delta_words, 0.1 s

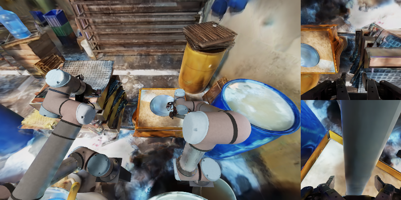R 222 939 547, 5 100 -8, -86 0 -50, 88. L -370 560 496, 4 88 48, -100 2 3, 40. Camera 1724, -2 78 62, 100 2 0

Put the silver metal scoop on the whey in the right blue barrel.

R near 1 tipaway 0 close 4 L open 1
